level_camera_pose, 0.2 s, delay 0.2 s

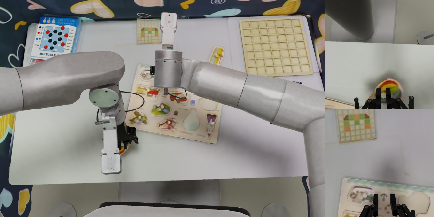R -4 788 348, -3 92 40, 100 5 -5, 21. L -124 771 115, 1 93 -37, -100 -2 -9, 8. Camera 839, -1 96 28, 100 1 0
R499697337497592540600505495021 L469693279501593463400498491008

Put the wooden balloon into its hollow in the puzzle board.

R512691338499591541599506489022 L479691284505593464403497476000
